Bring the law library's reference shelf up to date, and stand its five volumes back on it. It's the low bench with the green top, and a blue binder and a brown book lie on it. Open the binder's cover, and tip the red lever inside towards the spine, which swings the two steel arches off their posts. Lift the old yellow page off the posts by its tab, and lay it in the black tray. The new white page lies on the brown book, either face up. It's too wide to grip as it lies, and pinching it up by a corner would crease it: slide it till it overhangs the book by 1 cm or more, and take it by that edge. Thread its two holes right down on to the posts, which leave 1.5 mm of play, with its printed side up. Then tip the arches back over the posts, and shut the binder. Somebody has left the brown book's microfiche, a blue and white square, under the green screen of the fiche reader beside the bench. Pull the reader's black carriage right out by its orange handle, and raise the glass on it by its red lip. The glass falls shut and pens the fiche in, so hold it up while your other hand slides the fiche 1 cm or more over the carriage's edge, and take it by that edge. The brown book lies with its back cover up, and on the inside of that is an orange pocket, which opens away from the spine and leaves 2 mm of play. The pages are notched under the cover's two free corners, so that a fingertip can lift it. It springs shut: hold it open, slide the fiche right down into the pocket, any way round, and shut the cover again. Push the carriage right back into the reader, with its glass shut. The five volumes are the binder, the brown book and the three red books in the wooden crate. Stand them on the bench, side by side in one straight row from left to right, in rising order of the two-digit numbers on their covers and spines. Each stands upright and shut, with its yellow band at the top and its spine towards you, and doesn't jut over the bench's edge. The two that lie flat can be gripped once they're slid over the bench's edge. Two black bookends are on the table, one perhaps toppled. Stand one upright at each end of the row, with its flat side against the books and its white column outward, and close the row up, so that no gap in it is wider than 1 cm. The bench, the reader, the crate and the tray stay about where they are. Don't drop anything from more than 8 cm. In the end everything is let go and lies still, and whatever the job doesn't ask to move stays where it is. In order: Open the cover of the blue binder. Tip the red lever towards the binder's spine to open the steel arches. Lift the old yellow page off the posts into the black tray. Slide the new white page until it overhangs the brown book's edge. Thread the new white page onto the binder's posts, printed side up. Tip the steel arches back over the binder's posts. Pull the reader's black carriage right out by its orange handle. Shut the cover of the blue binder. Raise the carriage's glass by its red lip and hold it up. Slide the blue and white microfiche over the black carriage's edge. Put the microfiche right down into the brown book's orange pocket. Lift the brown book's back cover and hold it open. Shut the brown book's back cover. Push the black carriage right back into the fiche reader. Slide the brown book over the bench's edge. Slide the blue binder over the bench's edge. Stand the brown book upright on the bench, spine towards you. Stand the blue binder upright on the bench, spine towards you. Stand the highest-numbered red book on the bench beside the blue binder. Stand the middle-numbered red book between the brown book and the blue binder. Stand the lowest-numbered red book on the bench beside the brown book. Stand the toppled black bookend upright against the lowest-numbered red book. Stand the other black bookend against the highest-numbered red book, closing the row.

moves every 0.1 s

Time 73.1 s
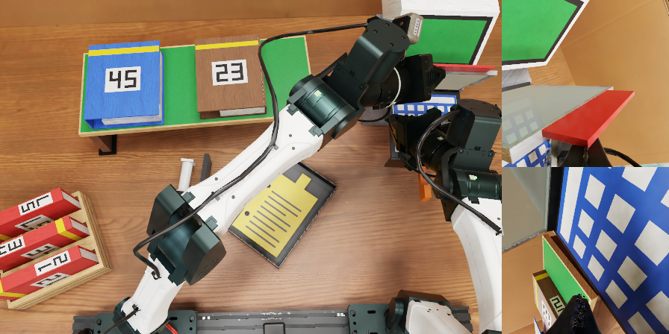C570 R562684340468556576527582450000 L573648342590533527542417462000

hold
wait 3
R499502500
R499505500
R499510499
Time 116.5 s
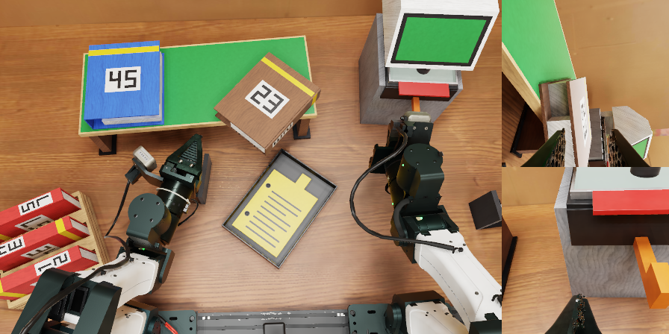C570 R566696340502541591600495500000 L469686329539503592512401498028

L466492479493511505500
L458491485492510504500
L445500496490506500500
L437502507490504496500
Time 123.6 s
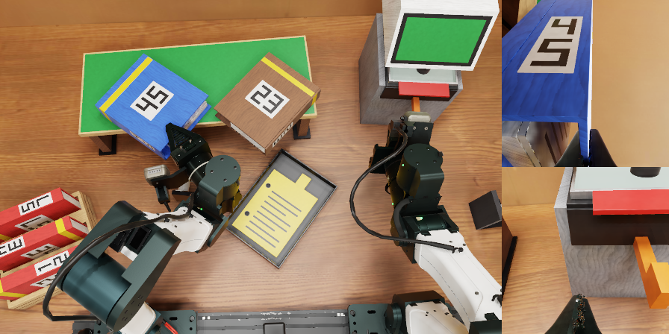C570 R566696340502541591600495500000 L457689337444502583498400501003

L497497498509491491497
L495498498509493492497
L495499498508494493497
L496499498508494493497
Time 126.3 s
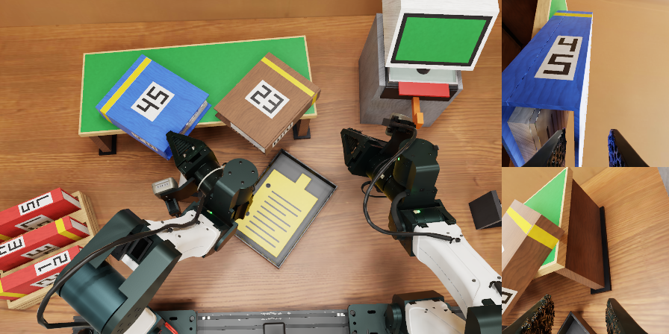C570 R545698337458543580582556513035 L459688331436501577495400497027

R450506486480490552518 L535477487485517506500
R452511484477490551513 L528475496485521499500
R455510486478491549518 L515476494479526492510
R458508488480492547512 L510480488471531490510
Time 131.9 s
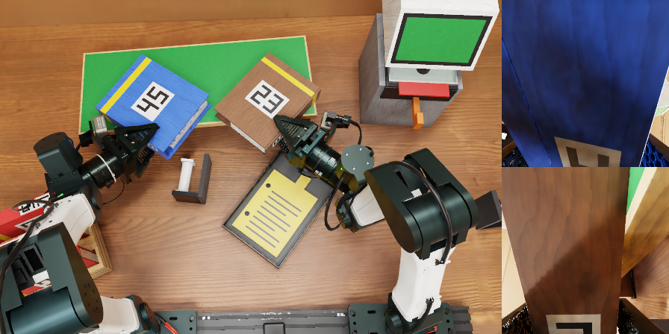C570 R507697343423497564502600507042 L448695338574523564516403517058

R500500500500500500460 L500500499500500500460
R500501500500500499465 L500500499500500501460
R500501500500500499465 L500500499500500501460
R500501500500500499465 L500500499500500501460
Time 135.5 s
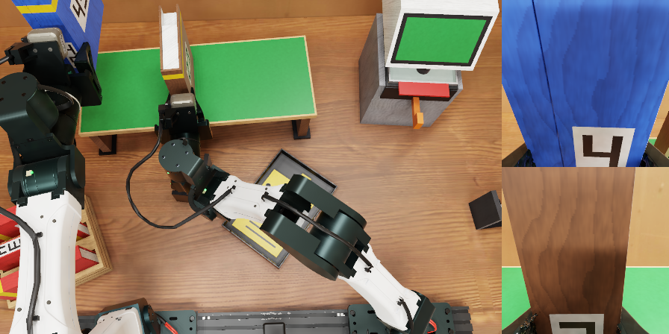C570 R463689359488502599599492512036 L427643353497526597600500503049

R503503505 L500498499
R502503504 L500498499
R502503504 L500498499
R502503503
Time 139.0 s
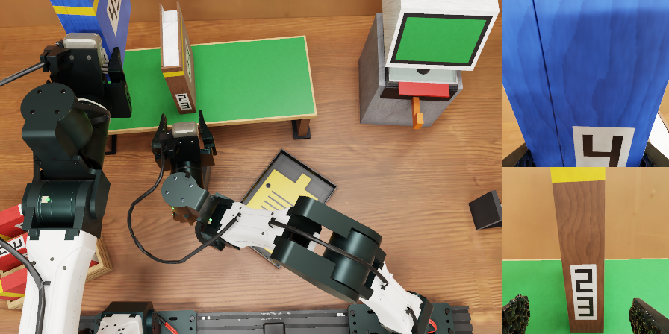C570 R467685343486501599599494514066 L447631342501523597599510497048

R568484497501499501500 L563501499503508504490
R574479501502498502500 L565525509498507503490
R572479499503496502500 L564544518495504501490
R568481496502494501500 L562563525492501500490
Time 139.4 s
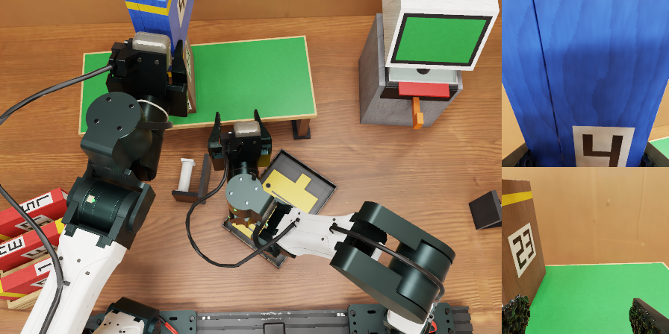C570 R494679341488500599599495512066 L471627343514513598598511484048

R565484495501493499500 L553582528490495499490
R564486495501492499500 L543589528489492498490
R562487494501492499500 L529595525489487498490
R560488494501491498500 L519598523489485498490
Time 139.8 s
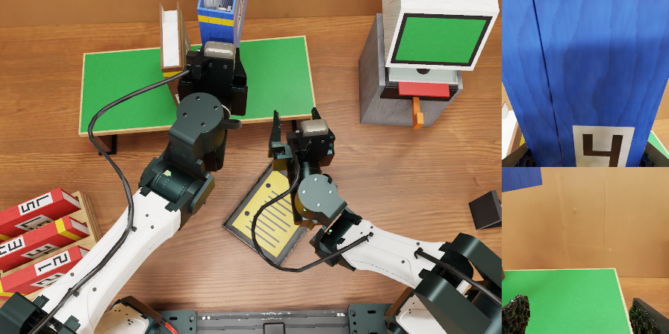C570 R520674339487500599599495513066 L489646351512514598599506487048

R560489494501492498500 L511602516489484498490
R561489495501494498500 L506604511489485499490
R554493496500496498500 L503598505490487500490
R547495497500498498500 L501591502490490501490
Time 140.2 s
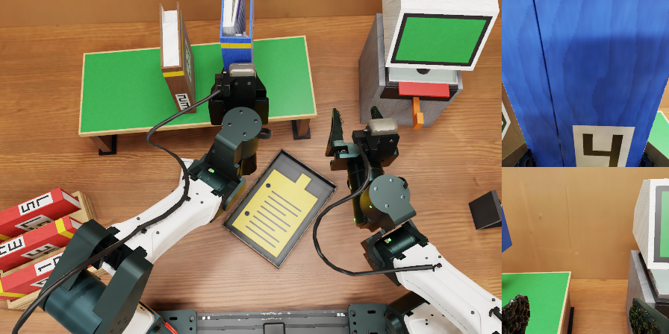C570 R543670338490500599599494510066 L494668356503518598600501497048

R530502501499498498500 L497571501492493502490
R519507503498498498500 L494556502494495502490
R506510504497497498500 L493543502495496502490
R501508502498497498500 L494541501495497502490
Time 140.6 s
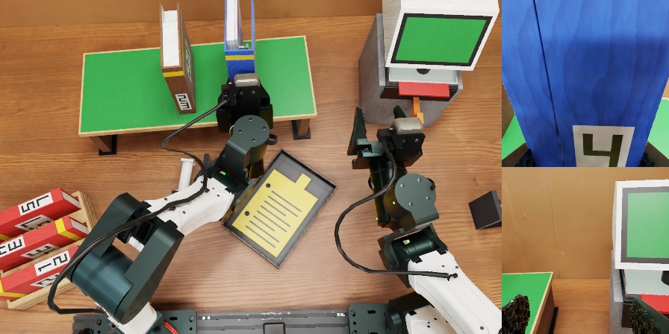C570 R552670338492501600599494508066 L495680359500517598600498501048

R498505502498497498500 L495539499495497503490
R499505502498498498500 L494537498495497503490
R500504502 L493534496494498504490
R500502502 L493532495493498505490
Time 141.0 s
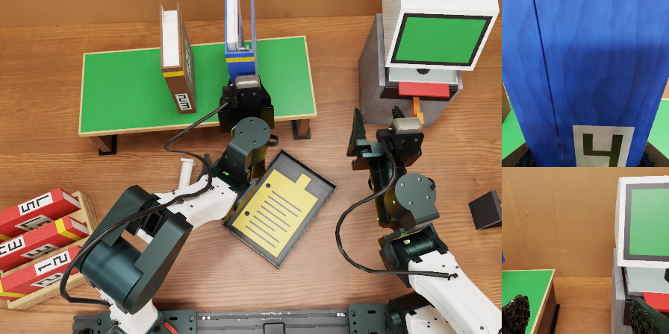C570 R552671338490502600599494510066 L496681360500516599600496501048

R499502501 L493531495493498505490
R499502501 L493531495493498505490
R500502501 L493531495493498505490
R500502501 L494527496494498504490
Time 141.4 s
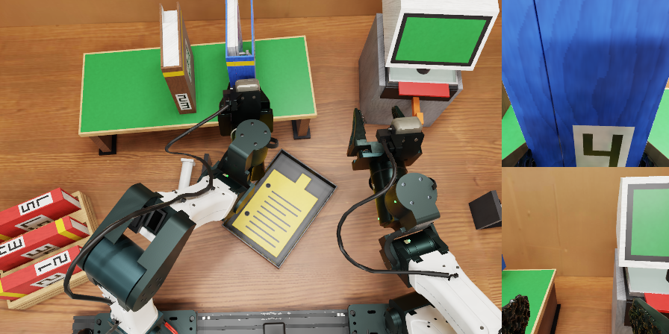C570 R552671338489502599599493511066 L495686359498519598600499502048

R500502501 L496517497496499502490
R500502501 L497507499
L498502499
L498502499
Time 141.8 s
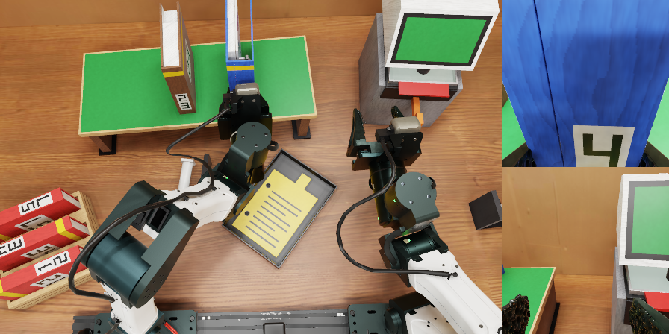C570 R552672338489503599599493511066 L494689358498521598600500502048

L498502499
L498502499
L498501500
L499501500
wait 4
L499501500499500501530
L499501500499500501530
L499501500500500501525
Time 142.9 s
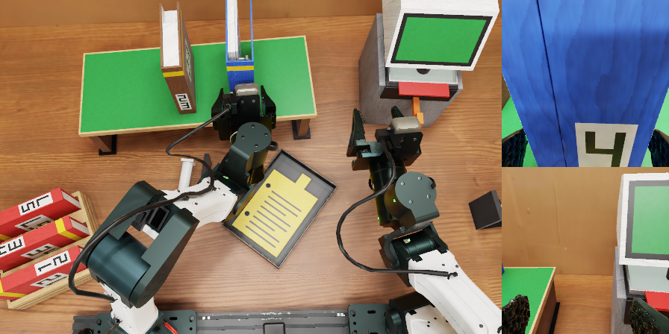C570 R552672338489503599599493511066 L494689358497522598600500503077

hold
hold
hold
hold
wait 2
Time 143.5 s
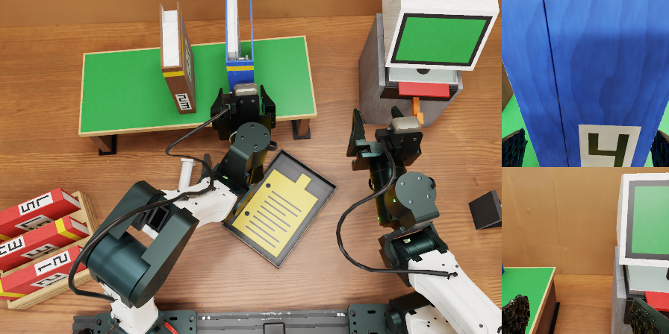C570 R552672338489503599599492511066 L494689358497521598600500503078

L501493486501498500500
L500486473502496499500
L499480460504495495500
L502476453505495491500
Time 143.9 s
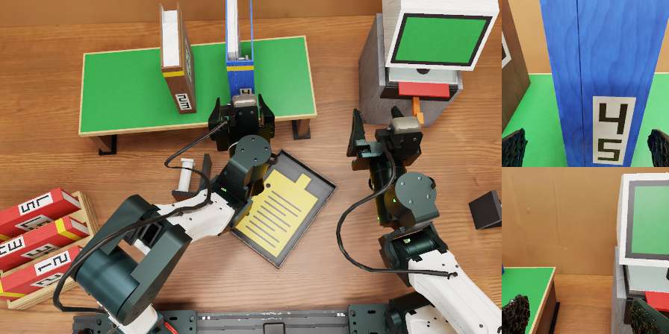C570 R552672338489503599599492511066 L493686350495520598600500506078

L487481451500491484500
L474484451496486479500
L458476458495480470495
L451469464496476464495
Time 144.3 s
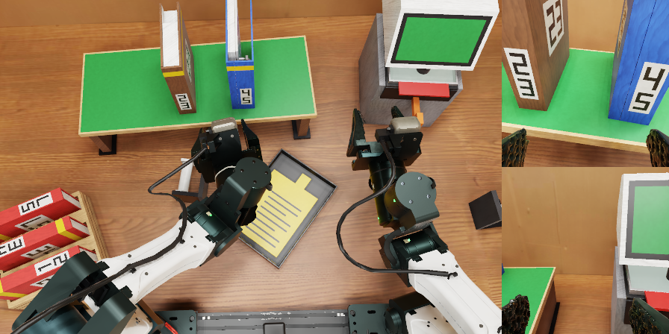C570 R552672338489503599599492511066 L482684334485534593598492519075

L449474466494475461495
L451476468494475459500
L452479470493474459495
L453483470492474460500
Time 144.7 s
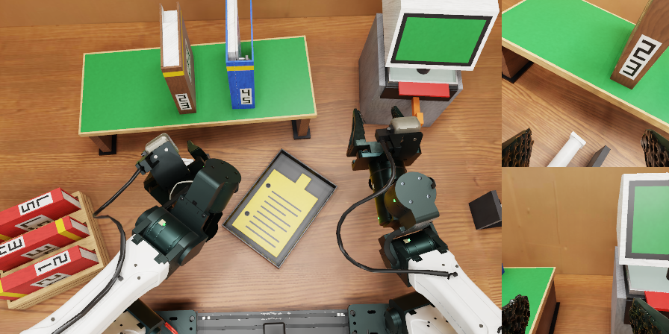C570 R552672338489503599599492511066 L460680320471556578583474549069

L452485473492473462495
L450487475491474464500
L451488480492476468500
L453489483492478471500
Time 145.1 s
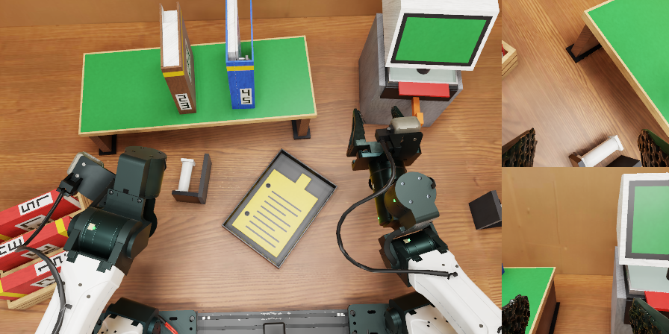C570 R552672338489503599599492511066 L436678310467574558550461578065

L454495487490480474495
L454499491489482476495
L449501493488483477495
L445500493488482477500
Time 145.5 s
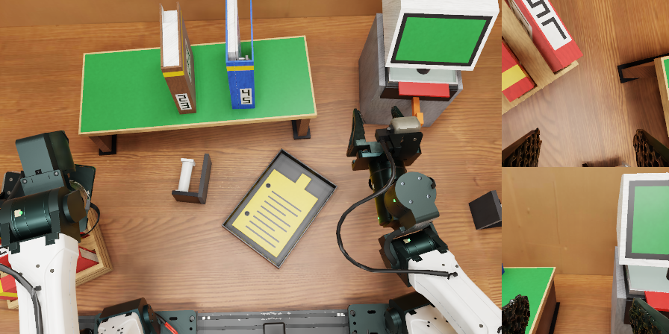C570 R552672338489503599599492511066 L414679303472589535512467593059

L438500493489480477495
L432498494490479478500
L430500493490479478495
L431502494491479479500
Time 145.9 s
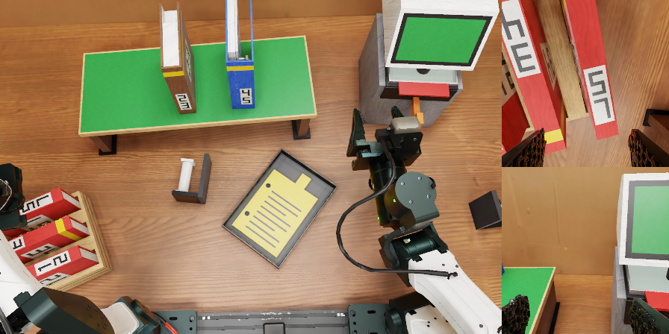C570 R552672338489503599599492511066 L389680297489599513476484596052

L443505497493482483500
L454508500495486487500
L476520503498492492500
L489530505500496496500
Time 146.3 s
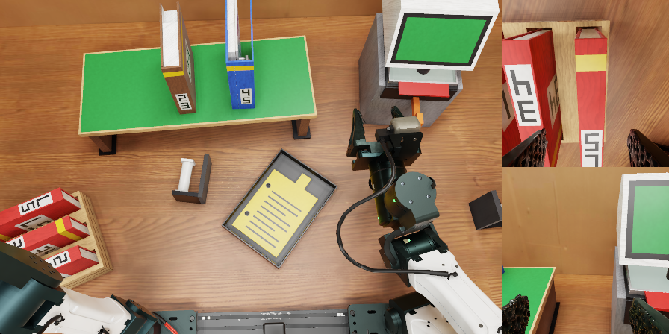C570 R552672338489503599599492511066 L375685296500600506461495592052

L499529504500499497500
L504526501499499496500
L503516501499499497500
L503510501499499497500
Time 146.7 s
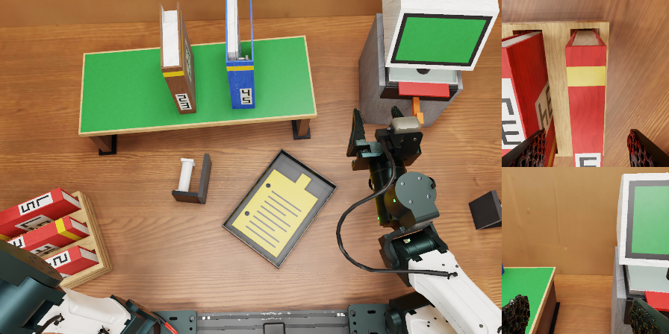C570 R552672338489503599599492511066 L375691296501600506460495592052

L502506501
L502505501
L502505501
L502505502
L501505501
L501505501
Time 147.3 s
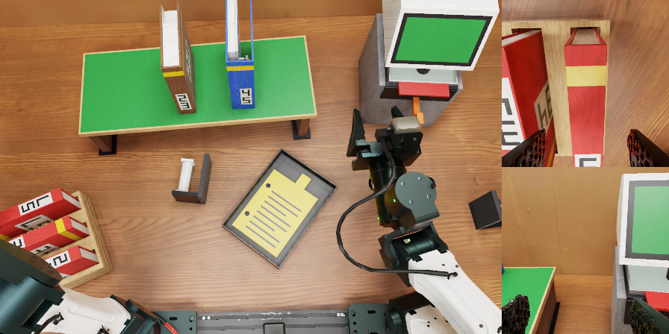C570 R552672338489503599599492511066 L375692296502600506460495592052

L501503501
hold
hold
hold
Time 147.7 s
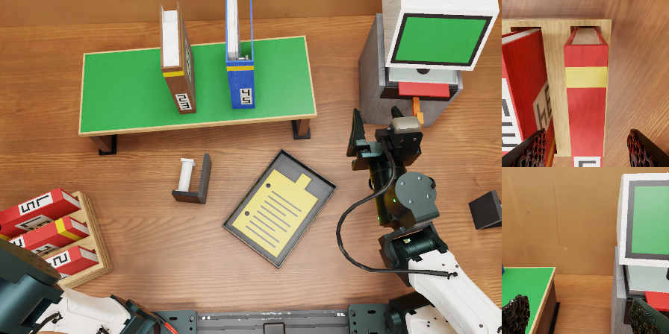C570 R552672338489503599599492511066 L375692296503600506460496591052

L500508500
L501516500499500499500
L502523499
L501524499499500500500
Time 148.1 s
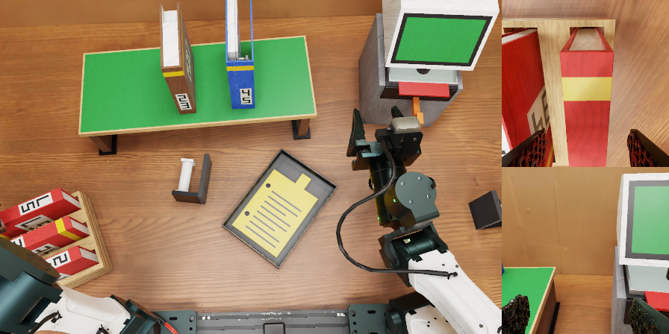C570 R552672338489503599599492511066 L375697296503600505459496591052

L501519499
L501513499
L500506500
L500503500
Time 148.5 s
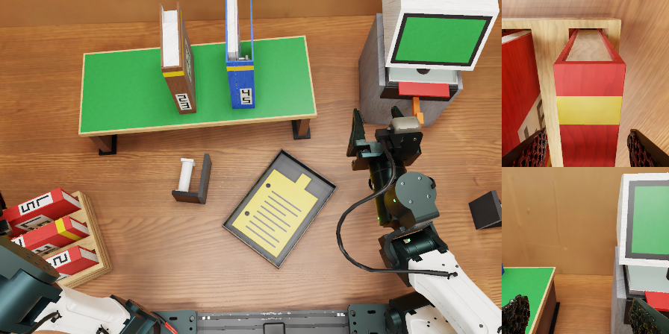C570 R552672338489503599599492511066 L375701296503600505459497591052

hold
hold
hold
hold
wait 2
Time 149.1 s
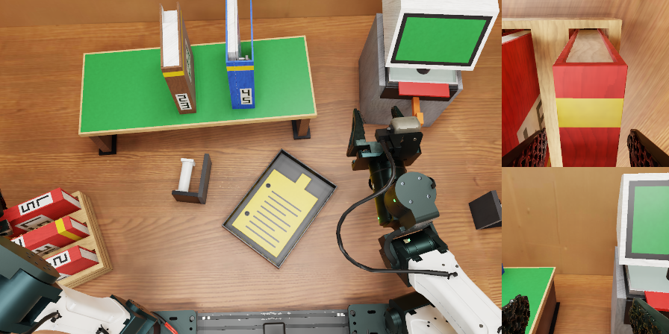C570 R552672338489503599599492511066 L375702296503600505459497591052

hold
hold
L499500499500500501460
L499500499500500501460
L500499499500500500469
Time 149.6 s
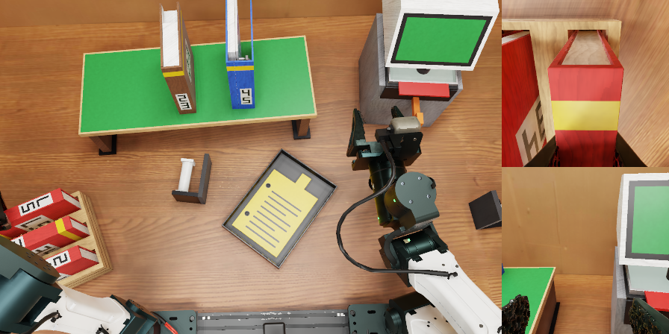C570 R552672338489503599599492511066 L375702296503600505459496591026

L500499499500500500475
L500499500500500500475
L500499500500500500475
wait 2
L499480503501501503490
L498460506502503506490
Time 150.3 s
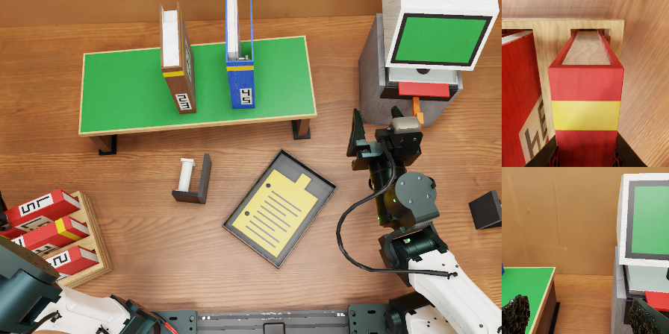C570 R552672338489503599599492511066 L375702296504600505459497591026

L495451507502502506490
L495449506501502505490
L495448505502501505490
L496448504503502504490
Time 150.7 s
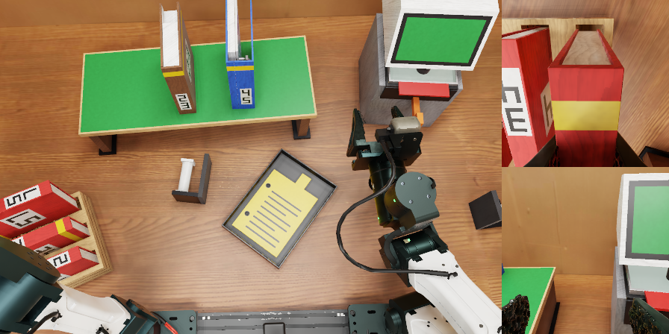C570 R552672338489503599599492511066 L376686296503600503460499591026

L500449506503505505490
L503450509503508506490
L522453524506521510490
L539456537509532514490
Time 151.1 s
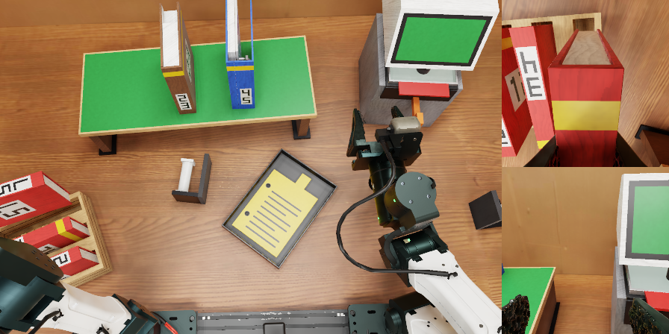C570 R552672338489503599599492511066 L378674298499600503466496594026

L556454542511540516490
L563449537513542517490
L564451528513542517490
L564456523512542516490
